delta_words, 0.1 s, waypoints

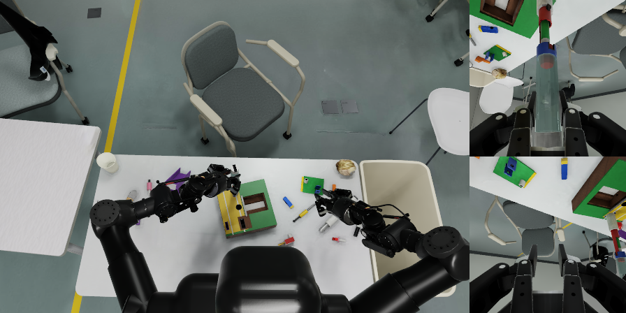R 301 1111 348, -35 72 60, -86 1 -51, 30. L -4 1098 420, 48 71 52, -72 -2 69, 29. Camera 1372, 0 91 41, 100 0 0

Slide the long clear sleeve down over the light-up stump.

R right 0 tipaway 0 close 1 L right 1 down 40 near 2 tipaway 0 close 29
